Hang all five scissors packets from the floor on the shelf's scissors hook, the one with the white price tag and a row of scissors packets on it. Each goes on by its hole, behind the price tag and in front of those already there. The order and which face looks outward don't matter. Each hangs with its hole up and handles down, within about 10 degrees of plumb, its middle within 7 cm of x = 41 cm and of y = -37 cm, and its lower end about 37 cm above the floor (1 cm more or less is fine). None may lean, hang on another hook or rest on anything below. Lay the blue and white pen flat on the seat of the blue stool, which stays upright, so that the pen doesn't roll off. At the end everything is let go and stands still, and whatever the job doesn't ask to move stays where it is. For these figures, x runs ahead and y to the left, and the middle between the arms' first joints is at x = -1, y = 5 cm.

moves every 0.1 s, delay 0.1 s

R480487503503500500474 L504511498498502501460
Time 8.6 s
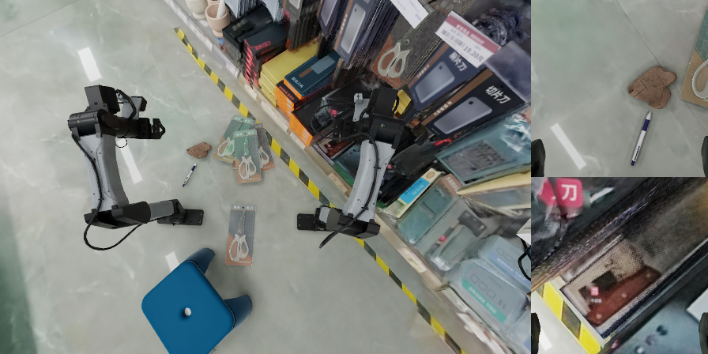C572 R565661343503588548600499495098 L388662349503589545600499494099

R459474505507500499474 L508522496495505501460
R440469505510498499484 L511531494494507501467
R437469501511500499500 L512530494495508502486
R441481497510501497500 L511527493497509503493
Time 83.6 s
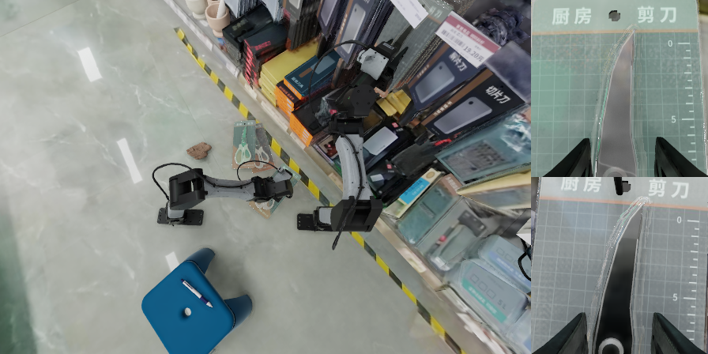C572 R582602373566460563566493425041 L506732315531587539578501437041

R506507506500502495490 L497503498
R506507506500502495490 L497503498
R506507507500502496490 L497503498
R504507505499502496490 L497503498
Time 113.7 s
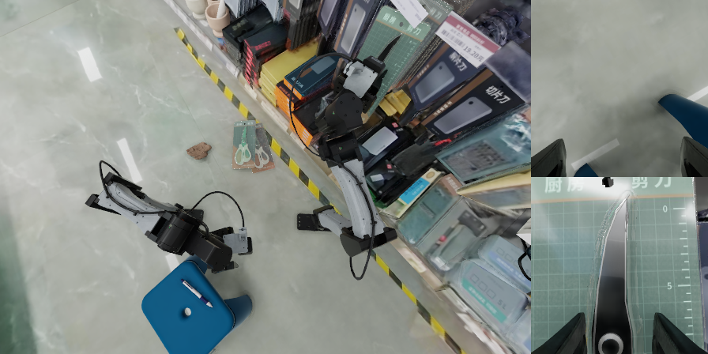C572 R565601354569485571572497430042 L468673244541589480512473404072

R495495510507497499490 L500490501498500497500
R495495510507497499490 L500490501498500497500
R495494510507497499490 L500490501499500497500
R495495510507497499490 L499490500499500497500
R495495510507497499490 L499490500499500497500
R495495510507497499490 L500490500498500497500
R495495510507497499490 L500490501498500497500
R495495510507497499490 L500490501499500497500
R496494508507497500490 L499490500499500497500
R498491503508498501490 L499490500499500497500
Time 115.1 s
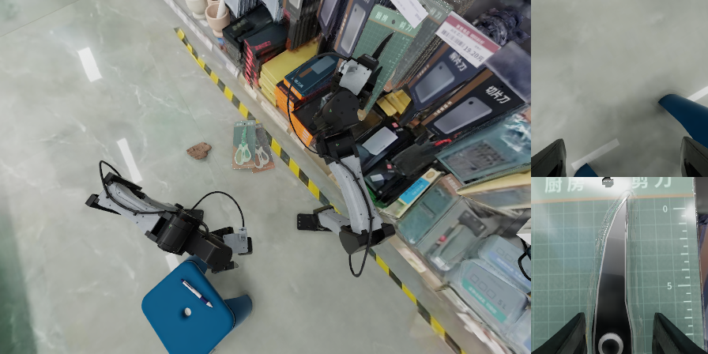C572 R563603358566483573573494432042 L468673244541589480512473404072

R502488494508500503490 L499490500499500497500
R502488494508500503490 L499490500499500497500
R502488494508500503490 L500490501498500497500
R502488494508500503490 L500490501498500497500
R502488494508500503490 L500490501499500497500
R502489495507500503490 L499490500499500497500
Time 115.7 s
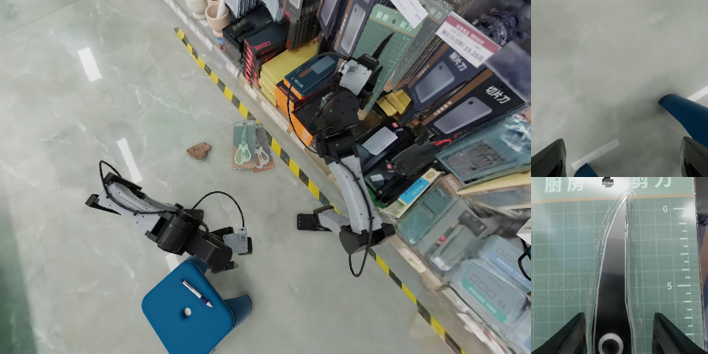C572 R563603358566483573573495432042 L468673244541589480512473404072

R502491495506500502490 L499490500499500497500
R501494496504500502490 L500490501499500497500
R501495497503500501490 L500490501498500497500
R501496497 L500490501498500497500
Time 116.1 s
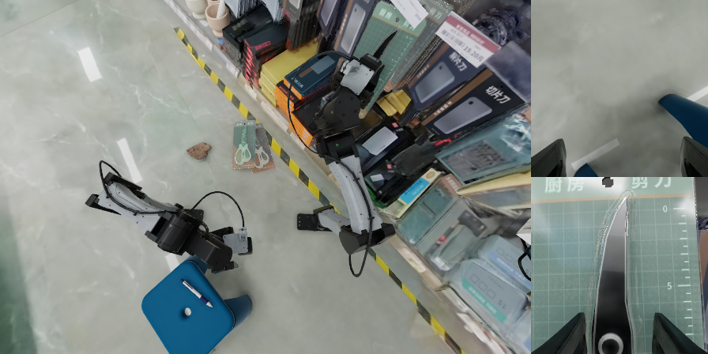C572 R563601357566481572573499432042 L468673244541589480512473404072

R501497497 L499490500499500497500
R501497497 L499490500499500497500
R501497498 L499490500499500497500
R501497498 L500490501498500497500
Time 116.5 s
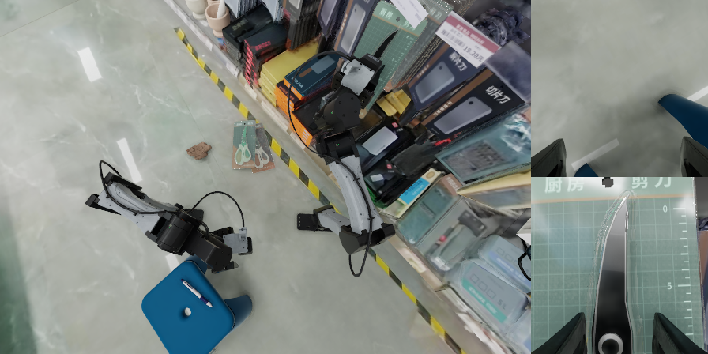C572 R563601357566480572573499432042 L468673244541589480512473404072

R501498498 L500490501498500497500
R501497498 L500490501499500497500
R501497498 L499490500499500497500
R501497498 L499490500499500497500
R501497498 L500490500499500497500
R501498498 L500490501498500497500
R501498498 L500490501498500497500
R506497502502501499490 L500490501499500497500
R510497505503501498490 L499490500499500497500
R512497508502501497490 L499490500499500497500
R508499511501500497490 L499490500499500497500
R504502513500499497490 L500490501498500497500
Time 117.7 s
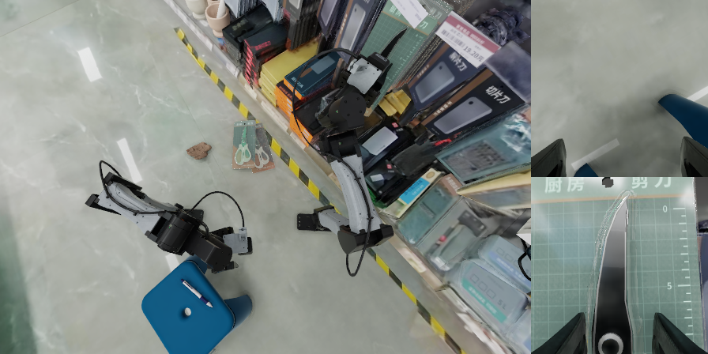C572 R568599357568478569571501430042 L468673244541589480512473404072

R501502511500499497490 L500490501498500497500
R502501509 L500490501499500497500
R503502508 L499490500499500497500
R505503509499501498490 L499490500499500497500
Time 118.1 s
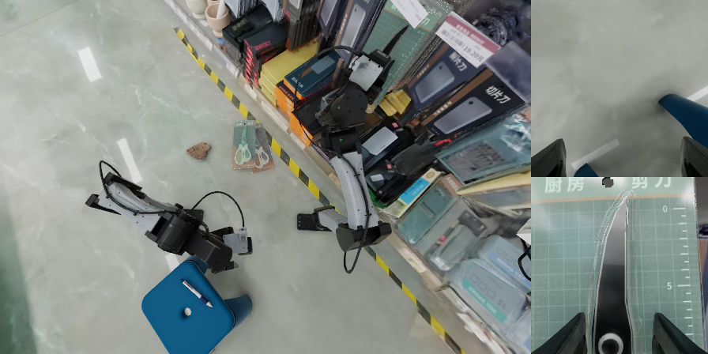C572 R569599360568476569571500430042 L468673244541589480512473404072

R503504509 L500490500499500497500
R502505508 L500490501498500497500
R501506507 L500490501498500497500
R501507506497501499490 L500490501499500497500
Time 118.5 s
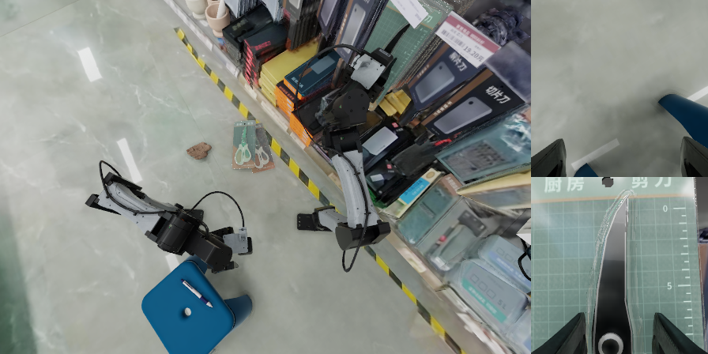C572 R570598360568474569572501430042 L468673244541589480512473404072

R501507506497501499490 L499490500499500497500
R501507506497501499490 L499490500499500497500
R501507506497501499490 L500490501499500497500
R501507506497501499490 L500490501498500497500
R501507506497501499490 L500490501498500497500
R501507505497501499490 L499490500499500497500
R501507504497501499490 L499490500499500497500
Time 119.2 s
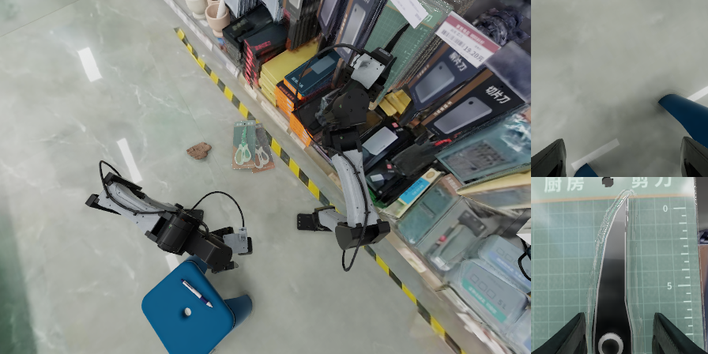C572 R570598361568474569572501430042 L468673244541589480512473404072

R501507504497501500490 L499490500499500497500
R501507504497501500490 L500490501498500497500
R501507504497501500490 L500490501498500497500
R501507504497501500490 L500490501499500497500
R501507504497501500490 L499490500499500497500
R501507504497501500490 L499490500499500497500
R501507504497501500490 L499490500499500497500
R501507504497501500490 L500490501498500497500
R500507504497501500490 L500490501498500497500
R500506503497501500490 L500490501499500497500
R500506503497500500490 L499490500499500497500
R500506503497500500490 L499490500499500497500
